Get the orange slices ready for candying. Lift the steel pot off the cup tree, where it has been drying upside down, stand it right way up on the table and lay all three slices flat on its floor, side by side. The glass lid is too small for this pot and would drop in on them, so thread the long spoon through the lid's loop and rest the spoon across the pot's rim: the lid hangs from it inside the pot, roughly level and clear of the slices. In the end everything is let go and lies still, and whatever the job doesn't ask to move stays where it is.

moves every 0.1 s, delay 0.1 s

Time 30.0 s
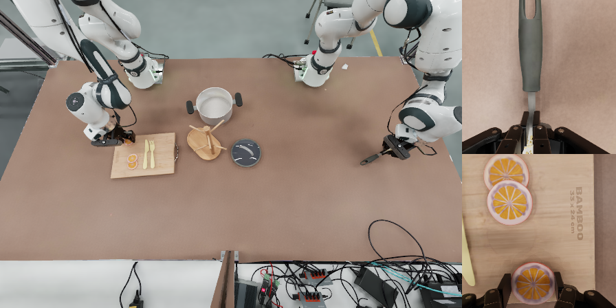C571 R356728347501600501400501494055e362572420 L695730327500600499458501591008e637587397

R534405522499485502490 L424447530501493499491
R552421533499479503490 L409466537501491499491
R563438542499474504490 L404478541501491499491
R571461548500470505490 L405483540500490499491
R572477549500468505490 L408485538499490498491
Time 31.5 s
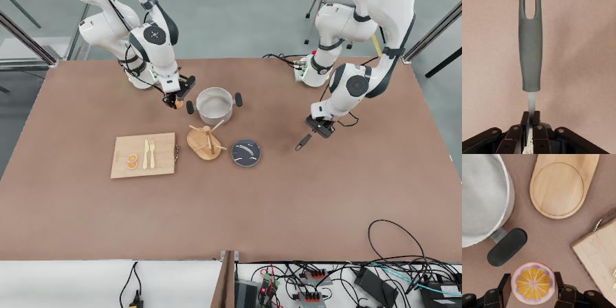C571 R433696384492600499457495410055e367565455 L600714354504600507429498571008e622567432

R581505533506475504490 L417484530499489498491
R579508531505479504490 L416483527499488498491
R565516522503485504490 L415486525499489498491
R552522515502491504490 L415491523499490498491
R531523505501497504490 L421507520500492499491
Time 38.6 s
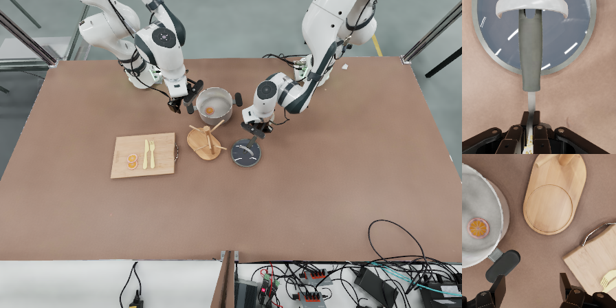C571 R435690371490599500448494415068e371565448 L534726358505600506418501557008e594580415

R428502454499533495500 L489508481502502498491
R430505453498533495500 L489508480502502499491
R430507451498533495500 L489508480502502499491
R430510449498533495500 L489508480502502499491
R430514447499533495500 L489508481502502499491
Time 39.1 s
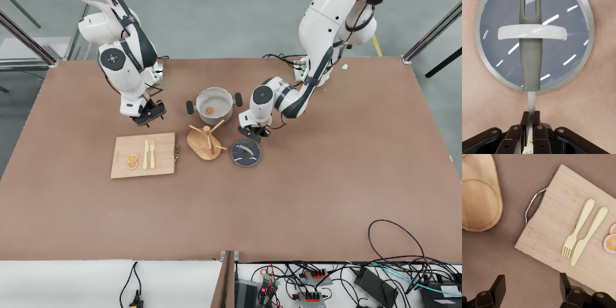C571 R404692352494600500417495444068e366565447 L530725352506600506418501557008e592583412

R431520445500533496500 L489508481502502499491
R434530443501531496500 L489508481503502499491
R437538440501530496500 L489508481503502498491
R446553443502523496500 L488508480503502498491
R454566448502518497500 L487508479502502499491
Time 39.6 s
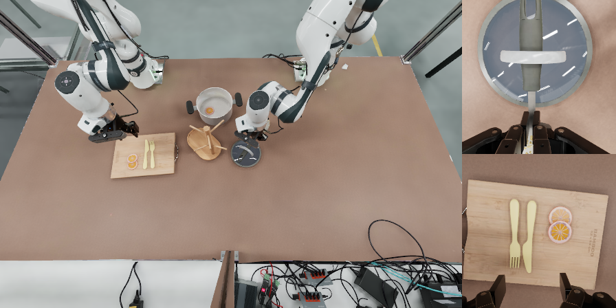C571 R374699336498600498402497482068e364567436 L527725346506600506417501556008e590586409

R472569460502511497500 L486508478502502499491
R487568470502506497500 L486508478502502499491
R499553479502502497500 L488508480502502499491
R505537484 L489508482502502499491
R506519486 L493508487502503499491
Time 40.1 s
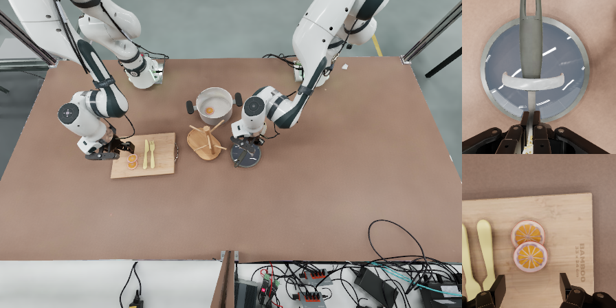C571 R362721327498600500400498496068e364574414 L522724340506600506417501556008e587590406

R506507488 L496508492502503499491
R506501489 L498508495502503499491
R506501490 L499508497503502499491
R506501492 L500508498503502498491
R506502493 L500509498503502498491
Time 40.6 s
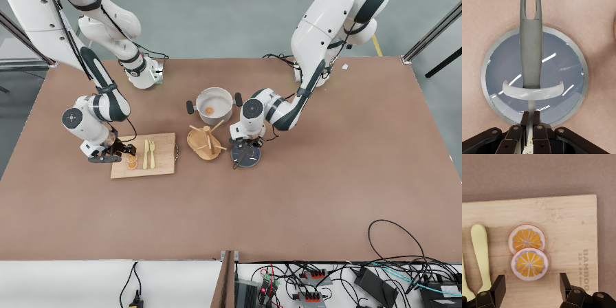C571 R362724325498600499400498496068e364577410 L521724338506600506417501556008e586591405

R505502494 L499508498
R502503496 L498507498
R500504498 L499505499
R499503500
hold
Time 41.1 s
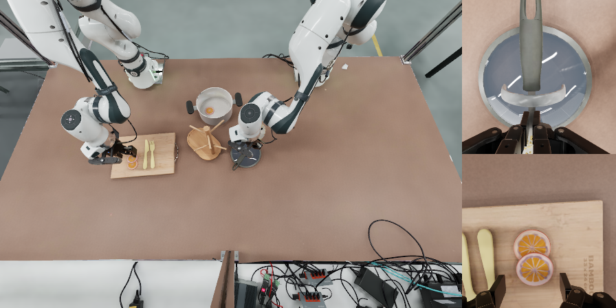C571 R364725323501600499400500495068e364577409 L521727337508599508419502558008e585594403

L500497502
L500497502
R501498501 L500497502
R500498501 L501498503
L501498503
L501498503
L501498503
L501498503
L501498503
R500506501 L501498503
R500514501 L501498503
R500521501 L501499503
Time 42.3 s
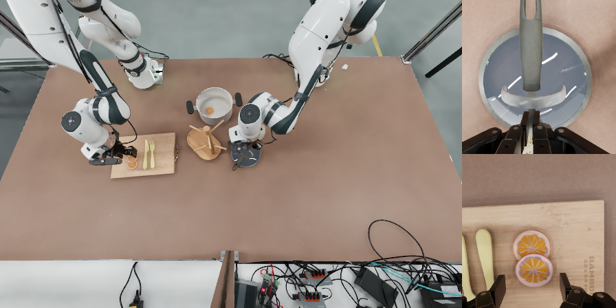C571 R364725323501600500400501495068e364578408 L521727337508599508419502558008e585594403

R500527500 L501499503
R500525498 L500500502
R500521497
R500516495
R500513494
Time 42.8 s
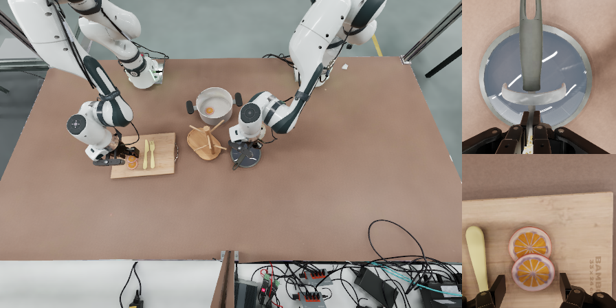C571 R363731325501600502400501495068e364580405 L521726337508599508419502558008e585593403

R501511494
R501511494
R501510494
R500509494
R500508494
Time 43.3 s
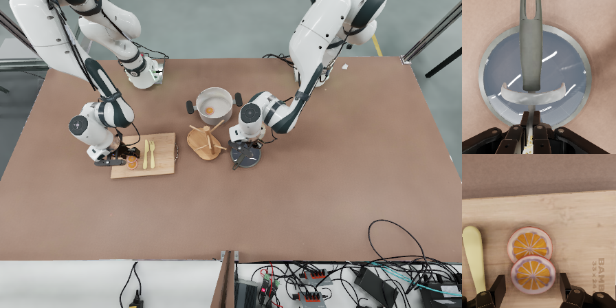C571 R364733325501600502400501495068e364581404 L521726338508599508418501558008e585593403

R500508494
R500507494
R500507494
R500507495
R500505496
R500503498
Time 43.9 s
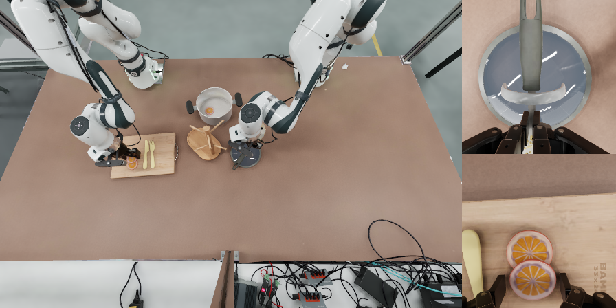C571 R364734324501600500400501495068e364582403 L521726338508599508418501558008e585593403

hold
hold
hold
hold
R500499501500500501460
R500497501500500501460
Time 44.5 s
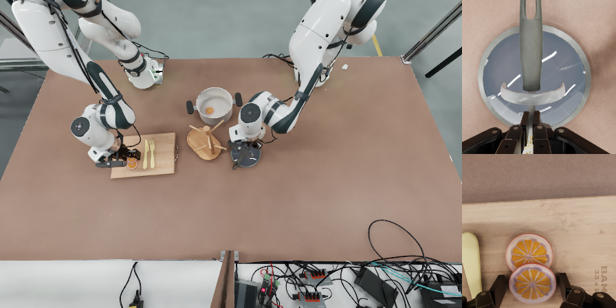C571 R364735323501600500400501495068e364582402 L521726338508599508418501558008e585593403

R500497501500500501460
R501498505501500501460
R501498505501500501460
R501497505501500501460
R501494505
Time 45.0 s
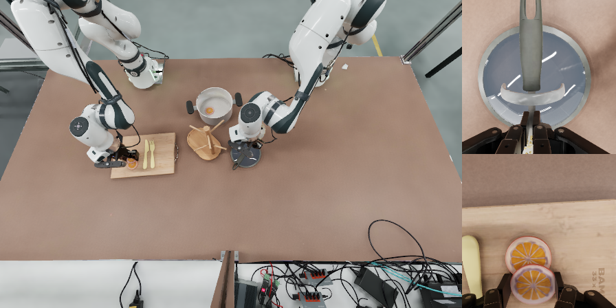C571 R363734322501600499400501495056e364581403 L521726338507599508418501558008e585593403

R501490505
R501476505
R501462505
R505438509501501501490
R509417513501502501490
R521407524502505501490
R531406534502509501490
R546422548502512501490
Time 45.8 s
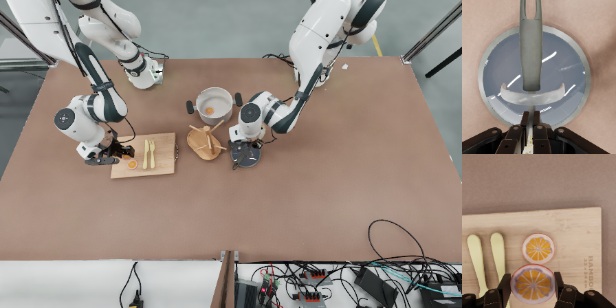C571 R367715322502600500400502496056e364575414 L521726338507599508418501558008e585593403

R556441559502514502490
R563464566503515502490
R565480569503516502490
R564489568503516502490
R563493566503517502490
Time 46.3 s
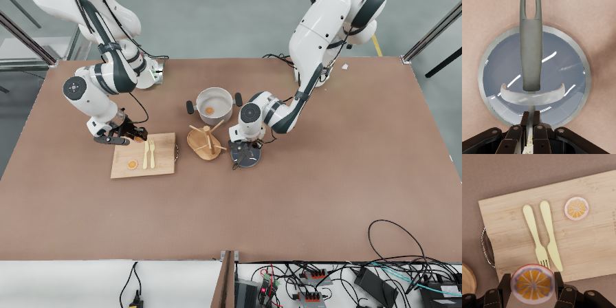C571 R392698338504600502401504511056e367567434 L521726338507599508418501558008e585593403

R563493565503518501490
R564492563503518501490
R564491562502518501490
R563491562502518501490
R562491561502518501490
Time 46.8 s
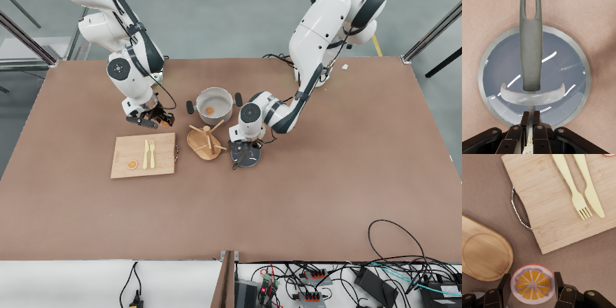C571 R420698358505600506405503530056e370566442 L521726338507599508418501558008e585593403

R561491560502518501490
R561491559502518501490
R562492557502518501490
R564491554502517501490
R566493552502517501490
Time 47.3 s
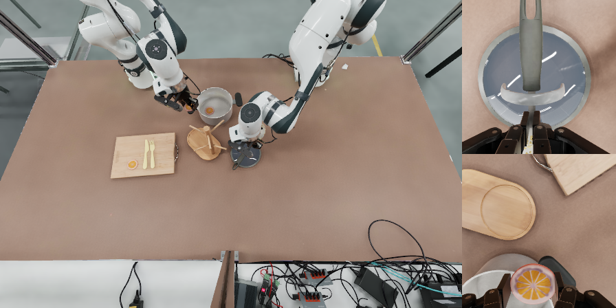C571 R447698380507599508412502547056e374566446 L521726338507599508418501558008e585593403

R568499550502514501490
R569506548503512501490
R559516539502509501490
R548525529502507502490
R529528513501505502490
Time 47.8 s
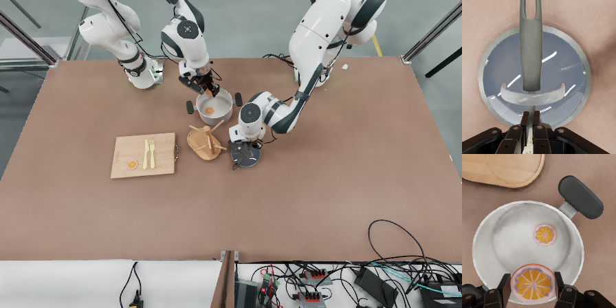C571 R472697400509599510419502559056e379567444 L521726338507599508418501558008e585593403

R515527503500504502490
R506518497499503502490
R501509496498502503490
R499501495497502503490
R498498495497502503490
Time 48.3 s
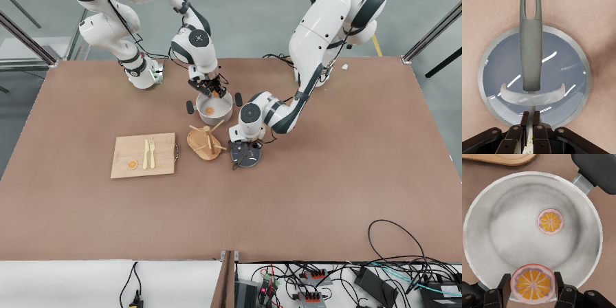C571 R478705403510599513420500560056e385570436 L521726338507599508418501558008e585593403

R497498495497502503490
R496498496497502503490
R496499497498502503490
R497499499499502502490
R497499500
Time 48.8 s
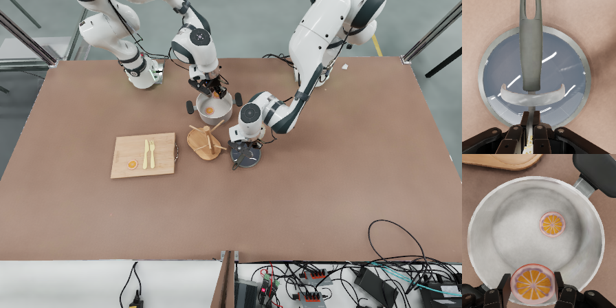C571 R478705402509599510421501561056e385570436 L521726337507599508418501558008e585594403

R498499501
R498498500
R499498500
hold
hold
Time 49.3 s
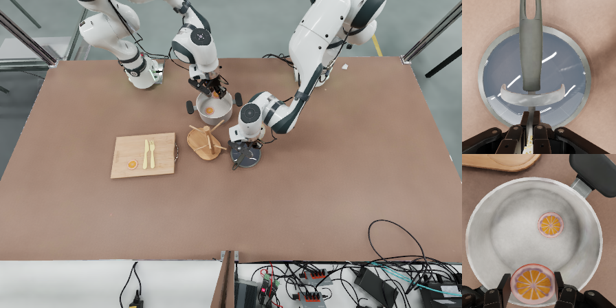C571 R478705402508599510421500562056e385570436 L521726337507599508418501558008e585594403

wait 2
R499508500
R498518500
R499538502
R502557504
R506571507
R509579510
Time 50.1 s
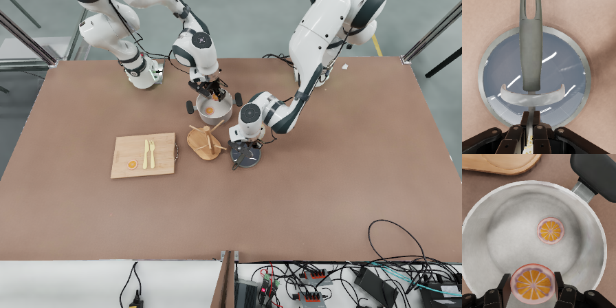C571 R476712401506600508421500561056e388572432 L521726337507599508418501558008e585594403

R510570509
R510559508
R510540505
R511526502
R510515501
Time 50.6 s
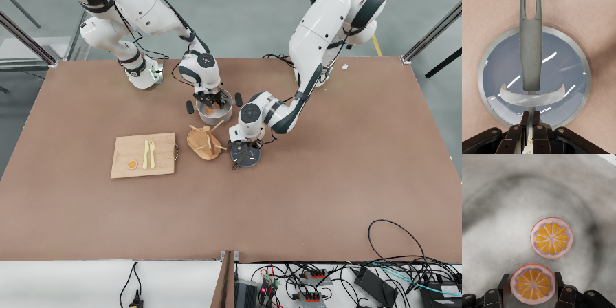C571 R477733404506599510421498561056e398581421 L521726337507599508418501558008e585594403

R508508500
R507506501
R506506501
R505506502
R505506502
